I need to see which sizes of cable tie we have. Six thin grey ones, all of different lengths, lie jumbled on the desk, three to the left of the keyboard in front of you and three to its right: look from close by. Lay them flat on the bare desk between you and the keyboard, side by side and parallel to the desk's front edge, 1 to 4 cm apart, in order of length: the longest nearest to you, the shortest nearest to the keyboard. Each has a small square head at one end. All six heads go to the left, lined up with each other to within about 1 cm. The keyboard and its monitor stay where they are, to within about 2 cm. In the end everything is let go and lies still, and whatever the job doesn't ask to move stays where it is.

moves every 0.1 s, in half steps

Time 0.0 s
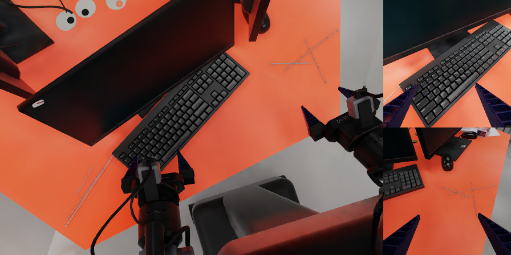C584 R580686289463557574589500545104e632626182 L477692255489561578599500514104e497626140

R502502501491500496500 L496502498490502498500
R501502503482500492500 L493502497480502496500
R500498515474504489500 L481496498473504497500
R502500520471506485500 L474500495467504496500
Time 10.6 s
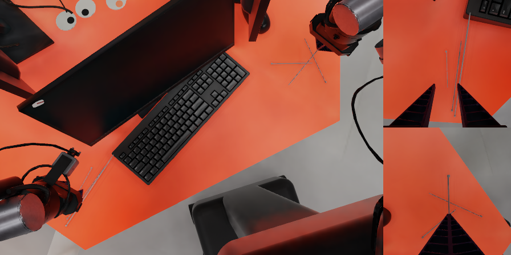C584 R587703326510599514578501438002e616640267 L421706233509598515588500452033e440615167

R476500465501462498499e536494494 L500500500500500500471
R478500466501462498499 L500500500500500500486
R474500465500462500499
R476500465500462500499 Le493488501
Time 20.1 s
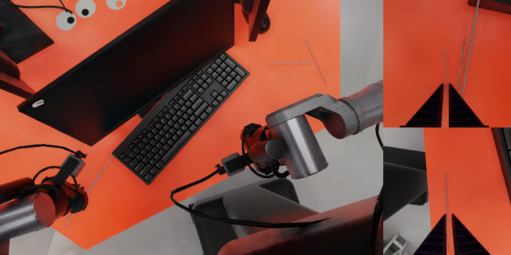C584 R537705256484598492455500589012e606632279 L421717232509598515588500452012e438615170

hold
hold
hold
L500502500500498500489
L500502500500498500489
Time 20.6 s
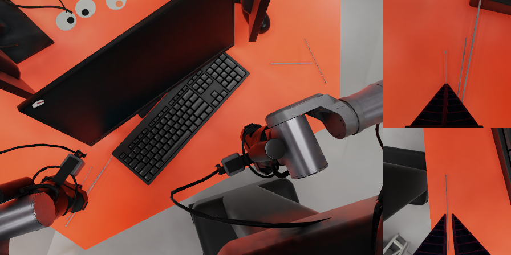C584 R537705256484598492455500589012e606632279 L421717232508598516588500453002e438615170

L502500496
L501498498
hold
hold
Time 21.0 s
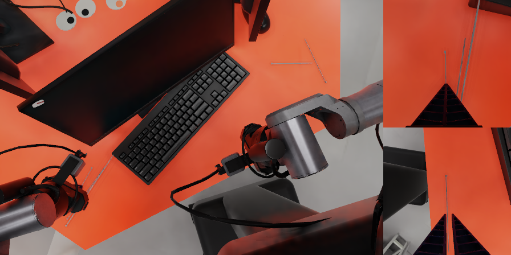C584 R537705256484598492455500589012e606632279 L421717232508598516588500453001e438615170

L499490497
L499482497
L503466497
L510456498
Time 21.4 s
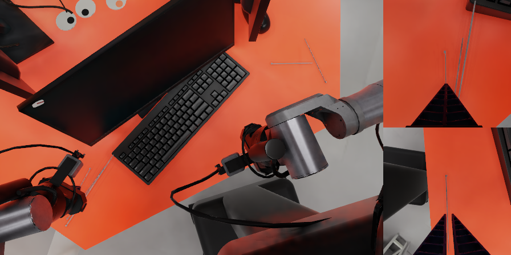C584 R537705256484598492455500589012e606632279 L422712232508598516588500453001e437611168

L519450495
L529450493
L519470495
L507492499
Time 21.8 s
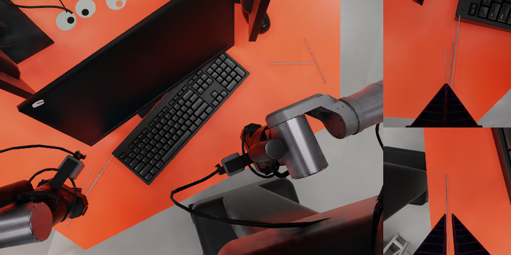C584 R537705256484598492455500590012e607632279 L425704231508598516588500453001e436606165

hold
hold
R514500523499504502500 L517494501500490500500
R527500549499506502500 L533490504498480499500
R531500559500508500500 L541494507500478500500
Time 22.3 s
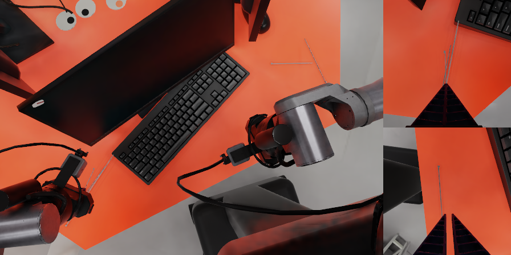C584 R540705263483598492458500591012e611629280 L429703232506599516593500463001e437606165

R531500559499508502500 L540498509500478500500
R533502560499508502500 L543500506501478498500
R521502537 L528500506500488500500
R521500537500506500500 L529500504500486500500
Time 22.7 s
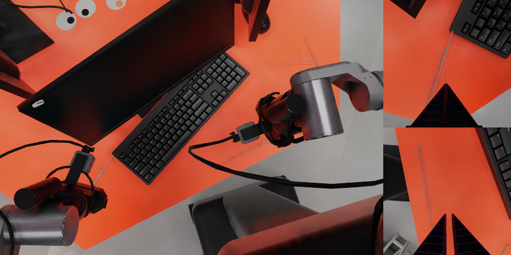C584 R546705273482598493462500593012e619625281 L436703232504599517597500477001e439609163

R528500550499506502500 L533498510500478500500
R535502565500508500500 L541498511501478498500
R521502537 L526498509503488499500
R520502539499506502500e520496494 L527500508501488498500
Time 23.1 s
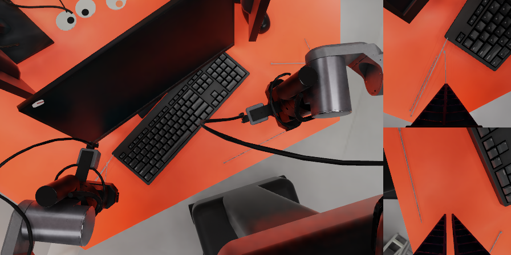C584 R551705283482598494466500594012e624622282 L441703234502598517599500489001e440612163

R526500551499506502500e527492494 L534500508500478500500
R537502564500510500500 L542500514500478500500
R521502537 L526498509501488498500
R522502540499506502500 L528498510503486499500
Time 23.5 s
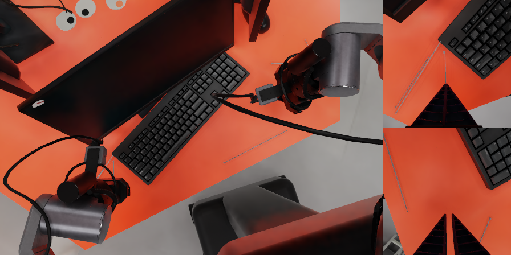C584 R557705294481598494470500595012e628619282 L448703235499599517600500505001e443618164

R526502551499508502500 L538498512500474500500
R532502556500510500500 L543498512501478498500
R527502549499508502500 L544498519502476501500
R528502556501510503500 L553500519500466500500
